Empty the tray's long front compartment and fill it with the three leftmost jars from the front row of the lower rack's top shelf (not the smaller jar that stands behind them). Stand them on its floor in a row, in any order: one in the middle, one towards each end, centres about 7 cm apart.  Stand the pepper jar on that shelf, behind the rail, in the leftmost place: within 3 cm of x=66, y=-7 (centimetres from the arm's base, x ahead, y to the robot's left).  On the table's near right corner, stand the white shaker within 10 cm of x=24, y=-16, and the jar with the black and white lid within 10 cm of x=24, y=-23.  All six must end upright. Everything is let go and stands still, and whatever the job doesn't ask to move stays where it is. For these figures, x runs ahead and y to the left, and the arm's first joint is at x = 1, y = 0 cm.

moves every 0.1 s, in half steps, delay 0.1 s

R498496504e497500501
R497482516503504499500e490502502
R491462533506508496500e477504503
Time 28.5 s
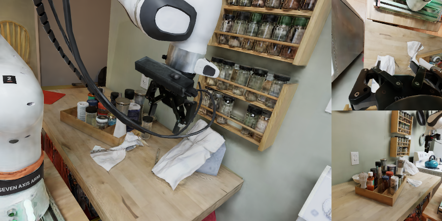C522 R509569382490599508423487562089e408471334

R485434557509516495500e460508506
R474406576512522492500e440514510
R458384591514526493500e423520513
R441370605515528491500e410526518
R422364618515530491500e398534526
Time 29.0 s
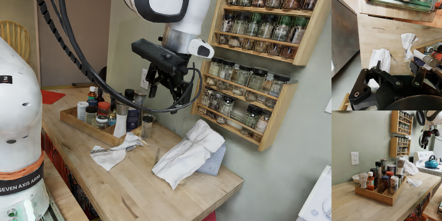C522 R507559393494599514427486567089e403472336

R401366629515530491500e389542535
R381374635514532493500e383550545
R363392642511532494500e378558554
R346416645508530497500e380568566
R336446647503530499500e382576576
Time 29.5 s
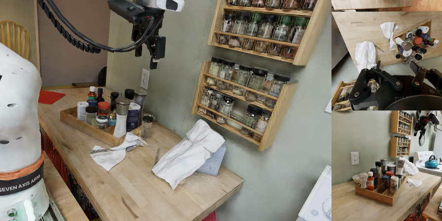C522 R486534423502597525440481577089e383480343

R330482646497530501500e386586586
R332520641492530503500e394594597
R339558635488530503500e402602603
R353590624484532506500e412608605
R369618609480532506500e425612606
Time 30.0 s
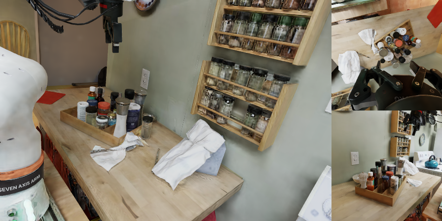C522 R452535452503597523452482586089e364494356

R389636594477532507500e436614605
R407646578477532507500e448612599
R427646563477532507500e459608594
R443638548478530505500e469600583
R457620537480526504500e478588571
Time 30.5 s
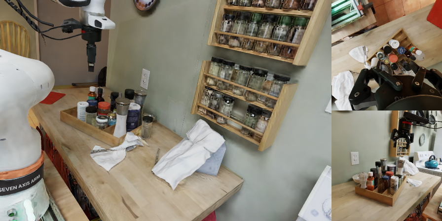C522 R430563468498600508468492594089e355510371

R470594528483522503500e485574557
R482562520488516501500e492556542
R493530516494510499500e496538529
R496510514498508499500
R496500514
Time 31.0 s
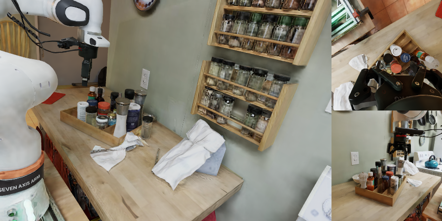C522 R425578471497600499476501597089e352520379

R494498513
R494498513
R494498513
R497498512
R497498512
R498500510
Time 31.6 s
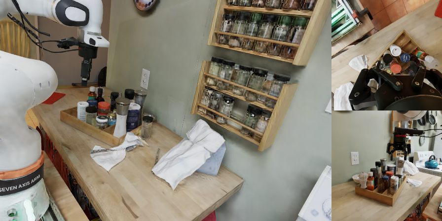C522 R425578471496600499478500597089e352520379

R500500509
R500500509
R501500507
R501500507
R499500506
R499500506
R499500506
R499500506
R501500507
R501500507
R502500505
R501500503
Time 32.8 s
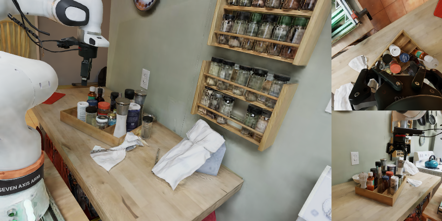C522 R424578472496600499479500598089e352521380

hold
hold
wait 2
R497522507500498500494
R495544511500494500494
R491572516500490500486
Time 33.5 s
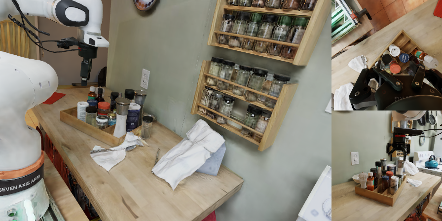C522 R424578472496600499479500598087e352522380

R494588517501488498490
R500582515502486496493
R503578512502486495494
R507570510502486495494
R507552508504488495500
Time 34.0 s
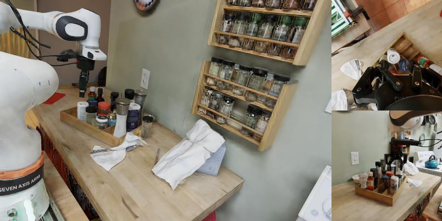C522 R421594475495600497475501597068e351526382

R507546503503490497500
R508538502503492497500
R508536502505492498500
R509534500505492498500
R507528499503492497500
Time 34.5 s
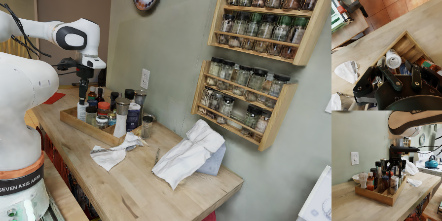C522 R420602476495600497474502596066e350530383

R507524499503492497500
R506522501504492495500
R506522501504492495500
R507524499504492495500e498494490
R507518499503494497500e498490490
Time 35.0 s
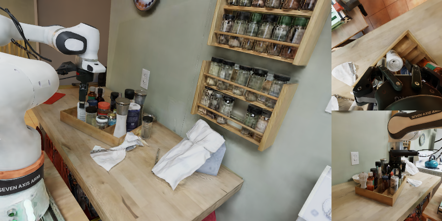C522 R420606476495600497473502596066e350531383

R505512498505494498500
R503504499504494500500
R503502499504494500500
R503502499504492500500
R502502501504492500500
R502502501504492500460
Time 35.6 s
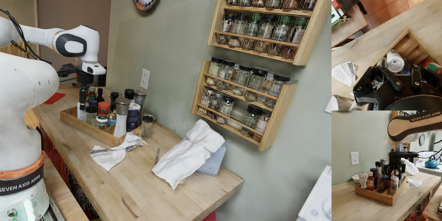C522 R421608476496600497473502596066e350531383

R502502501504492500460
R500502500504492500460
R500502500504494500460
R501502498504494500460
R501502498504496500460
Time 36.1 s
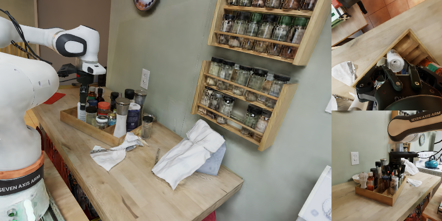C522 R421608476496600497472502596052e350531383

R501502498504496500460
hold
hold
hold
R497502497
R492478498
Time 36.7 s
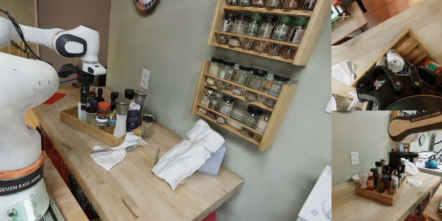C522 R422608476497600499472501596052e350531383

R488454503
R486416507
R486382507
R486352507
R487334505497504503490
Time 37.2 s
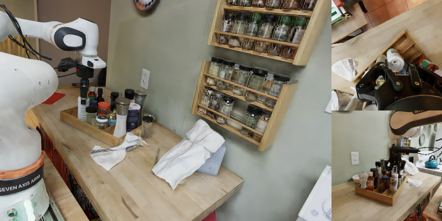C522 R421598477498600501470499595052e350528381

R501336487495508502490
R514344469492510503490
R532390449492510503490
R546430433492510503490
R555462424492508503490
